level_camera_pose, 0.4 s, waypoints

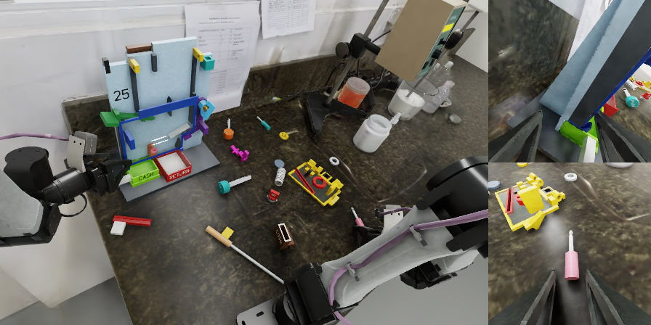R 434 582 340, -9 58 81, 100 2 9, 34. L -197 536 430, 55 18 81, 81 -34 -48, 60. Camera 597, 15 74 66, 98 -20 0
R609646335491558581600502509034 L451634357555518581581466452060

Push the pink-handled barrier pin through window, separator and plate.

R609646335492559580600500510035
